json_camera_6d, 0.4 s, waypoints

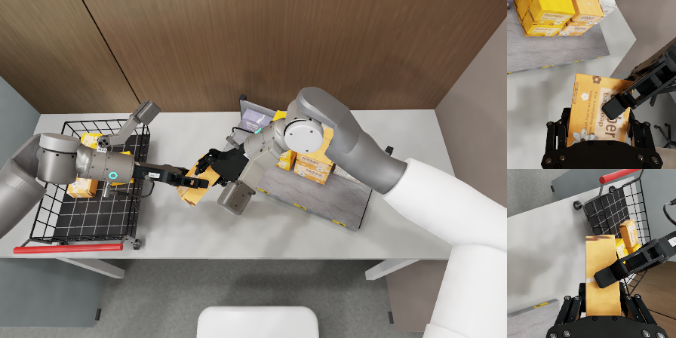R -100 15 669, -72 34 60, -67 -57 -48, 35. L -122 21 680, 84 15 52, 47 25 -84, 64. Camera 879, -3 -45 -89
{"right": {"position": [-0.100, 0.015, 0.669], "rotation": [-0.179, 0.751, -0.636, -0.670, -0.566, -0.480], "gripper": 0.035}, "left": {"position": [-0.122, 0.021, 0.680], "rotation": [0.259, -0.956, -0.136, 0.475, 0.249, -0.844], "gripper": 0.064}}

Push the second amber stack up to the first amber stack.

{"right": {"position": [-0.101, 0.015, 0.669], "rotation": [-0.181, 0.754, -0.631, -0.667, -0.566, -0.485], "gripper": 0.000}, "left": {"position": [-0.122, 0.022, 0.681], "rotation": [0.266, -0.955, -0.133, 0.474, 0.250, -0.844], "gripper": 0.072}}
